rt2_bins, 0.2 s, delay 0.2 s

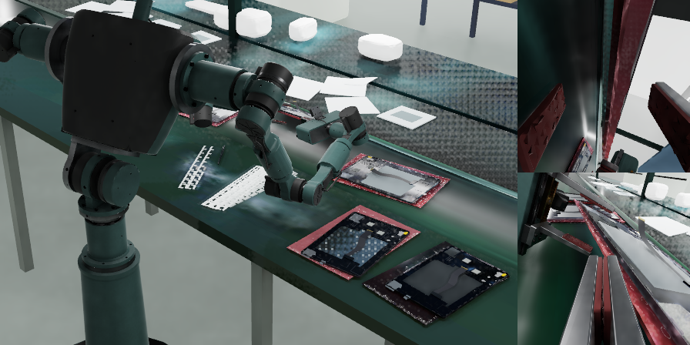R 752 -191 78, 48 86 -20, 88 -46 13, 0. L 789 -96 65, 74 -58 -34, 38 -5 92, 50. Base. Head 0 62. Camera -1301 -1275 1126, 76 46 -47, 52 -85 0

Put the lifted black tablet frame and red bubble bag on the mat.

0 128 128 128 128 128 128 255 128 128 128 128 128 128 127 128 128 128 128 128
